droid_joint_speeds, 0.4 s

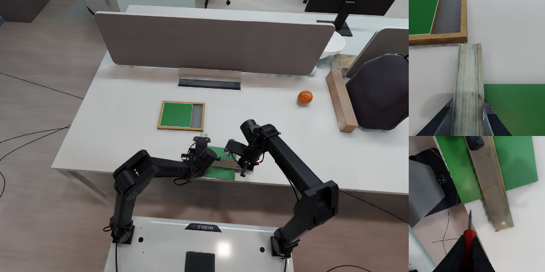R joints 26 95 82 -72 -7 -42, 277 -150 121, -1 14 -99, 93 -37 -6, 14. L joints -48 113 58 10 -38 -29, 384 29 28, 81 -1 -58, -3 -100 -2, 35. Camera -101 -7 934, 53 3 -85, 7 -100 1

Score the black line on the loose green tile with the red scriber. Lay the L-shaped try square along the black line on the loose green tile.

[0.00, 0.00, 0.00, 0.00, 0.00, 0.00, 1.00, 0.00, 0.01, -0.01, 0.02, 0.00, 0.01, 1.00]
